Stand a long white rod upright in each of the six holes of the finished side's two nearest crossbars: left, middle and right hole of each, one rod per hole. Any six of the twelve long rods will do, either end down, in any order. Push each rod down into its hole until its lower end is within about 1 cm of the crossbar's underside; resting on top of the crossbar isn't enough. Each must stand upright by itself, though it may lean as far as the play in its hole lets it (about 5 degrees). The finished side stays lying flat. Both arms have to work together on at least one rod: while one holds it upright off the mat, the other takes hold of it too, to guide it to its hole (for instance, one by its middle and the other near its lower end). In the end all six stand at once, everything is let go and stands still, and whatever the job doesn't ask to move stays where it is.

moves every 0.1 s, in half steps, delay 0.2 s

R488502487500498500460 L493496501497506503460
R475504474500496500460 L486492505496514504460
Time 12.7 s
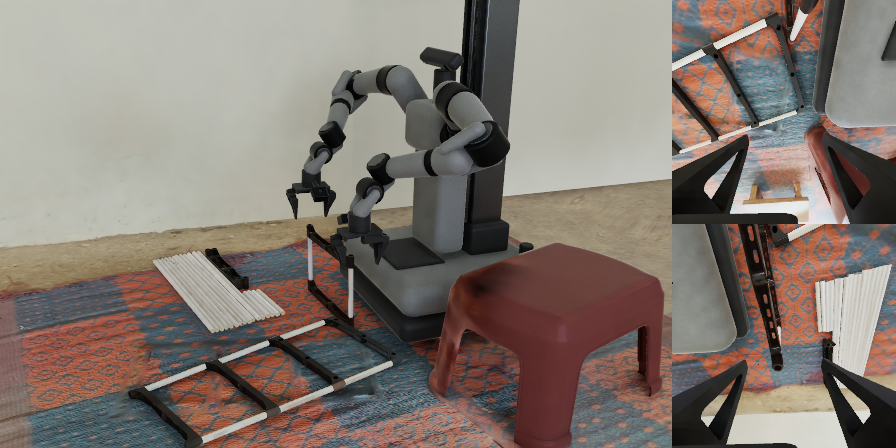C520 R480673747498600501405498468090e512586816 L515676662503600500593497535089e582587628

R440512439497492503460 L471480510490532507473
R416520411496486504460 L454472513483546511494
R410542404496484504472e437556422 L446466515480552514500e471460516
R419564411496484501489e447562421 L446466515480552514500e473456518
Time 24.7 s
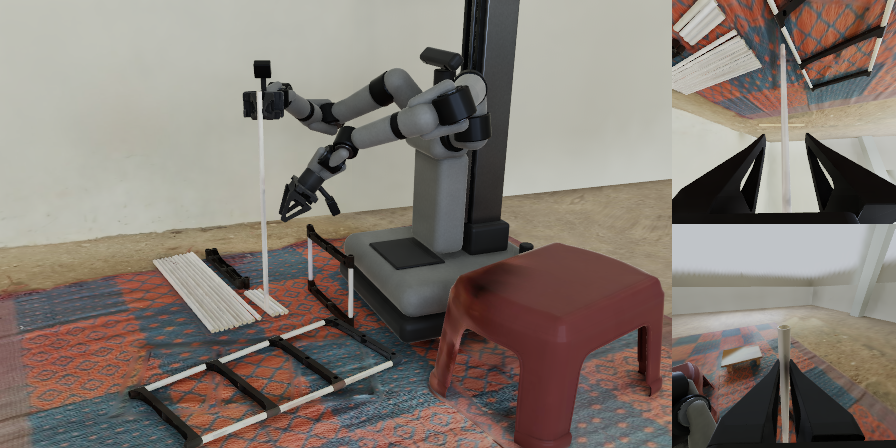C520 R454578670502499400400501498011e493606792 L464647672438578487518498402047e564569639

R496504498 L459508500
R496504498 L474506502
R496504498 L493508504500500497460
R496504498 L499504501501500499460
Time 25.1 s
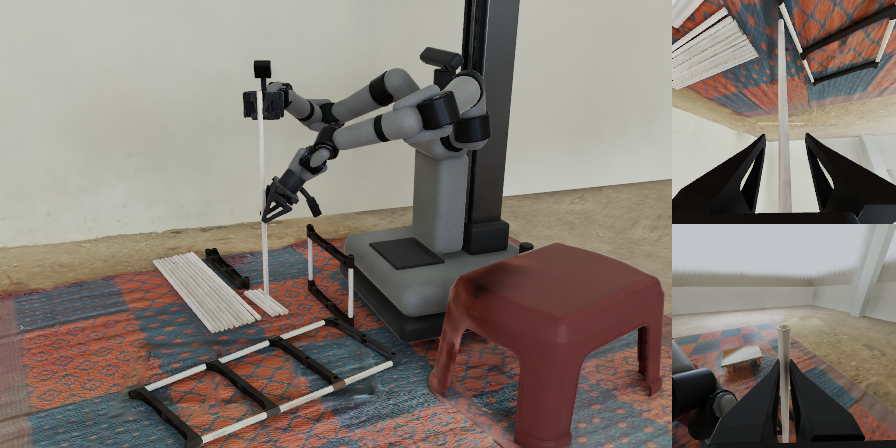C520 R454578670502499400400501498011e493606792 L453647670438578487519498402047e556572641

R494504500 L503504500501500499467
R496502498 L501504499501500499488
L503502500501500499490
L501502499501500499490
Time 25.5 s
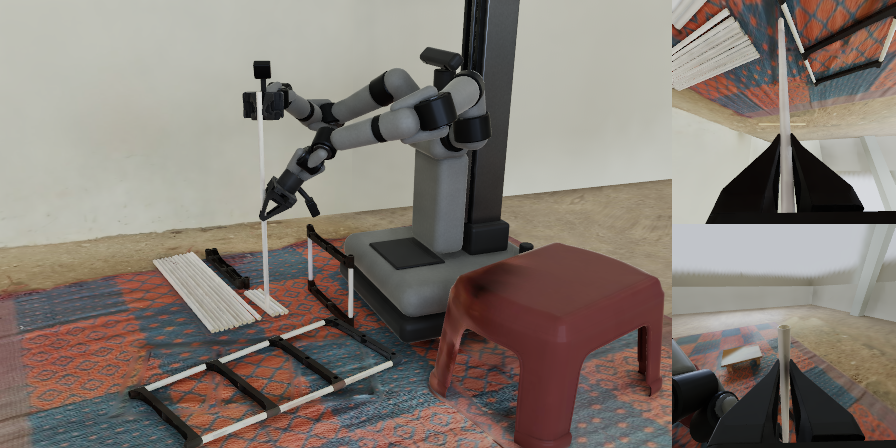C520 R454579670501499400400501499011e493606792 L452647671439578488518499402011e555572641

L503502500501500499490
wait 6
R492506500500502497490 L500508500502500496490
R482512498500502494490 L499514501502500493490
R456528489503502486490 L499528493502500484490
R440542480505502476490 L498540489504502477490
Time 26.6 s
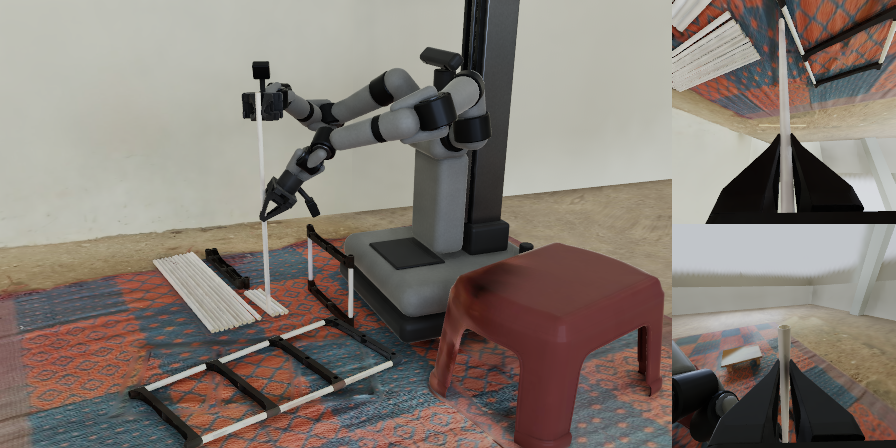C520 R453579669501499400400502499011e492606790 L453648671440579488518499402011e554573641

R430546470505504473490 L496542479504504475490
R433546464504504475490 L495540474504502475490
R449538469503502480490 L495532477502502479490
R461530476503500486490 L495526483502500484490
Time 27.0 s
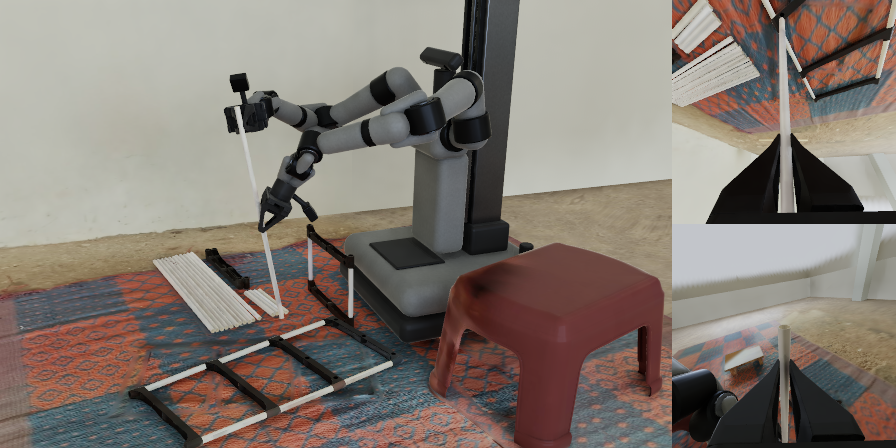C520 R441588664499502400402518501011e490607783 L452655667453588491516499401011e549576644

R471524486500500494490 L485524490500500494490
R473524492 L476528492
R482524498 L483528499
R490520501 L493526501
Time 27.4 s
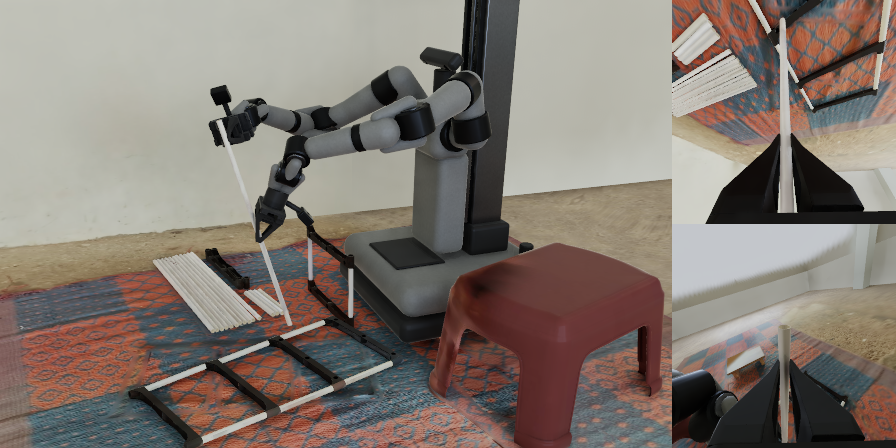C520 R434594660499504400404526502011e489607775 L450660664461592493516500401011e543579646

R496514501 L496518498
R494512503 L497516500
R496504501499500501530 L499508499
R497500503499500501530 L499504499
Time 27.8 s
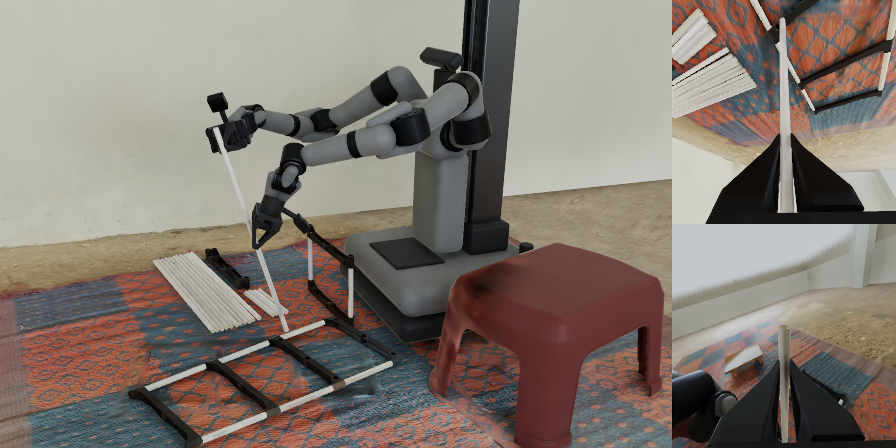C520 R432598660499505400404527502011e489608774 L449664664461592493516500401011e541582647

R497496503497500500523
R501494501
R501494501
R501496501
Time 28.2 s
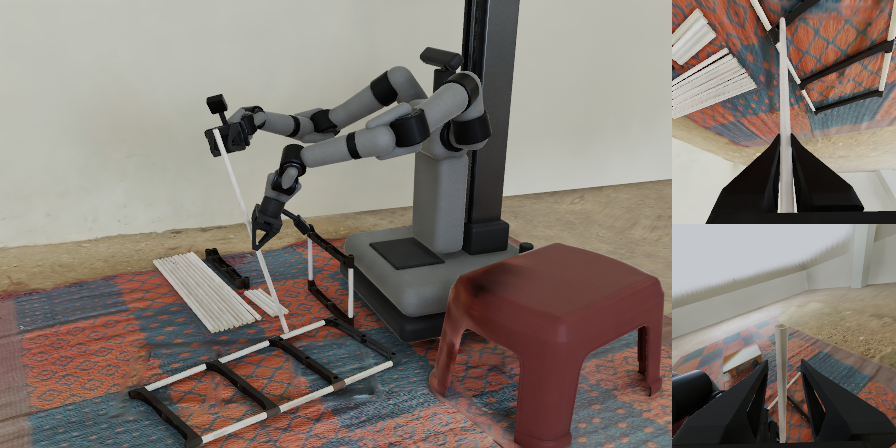C520 R431599660498505400403526503039e489609774 L449665664461592494516500401011e541583647

R501496501
R502496523
R502496542
R504544560
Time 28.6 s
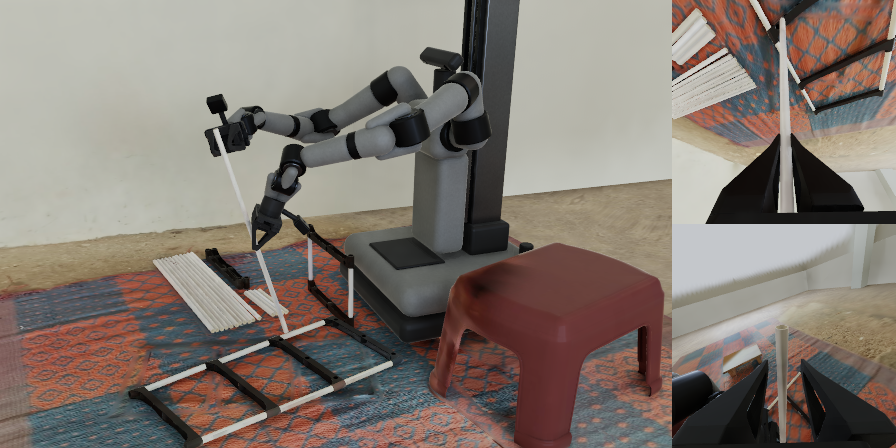C520 R431599660498505400403526503039e489609775 L449665664461592493516499401011e541583647

R506586565
R512632557520490506500
R513646546539484515500
R511618550545480521500
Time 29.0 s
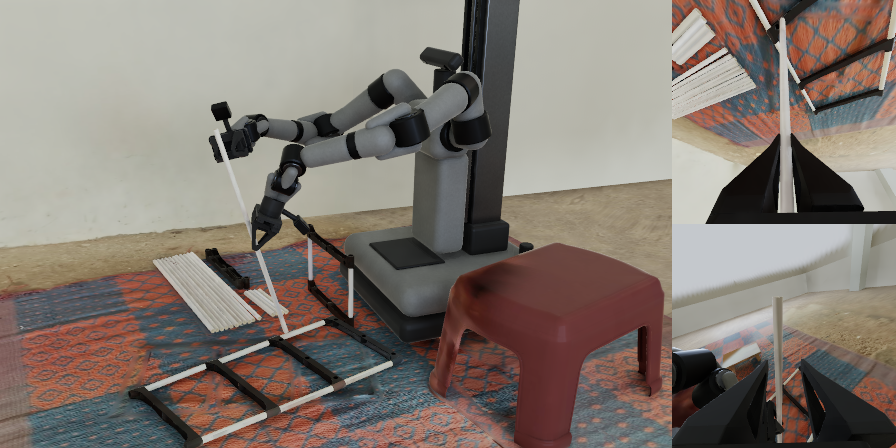C520 R432610670499506400403524503039e492613784 L448665664461592493516499401011e541583647

R505602561545480524500
R502604572547482524500
R503610574546482523500
R505606575546480523500
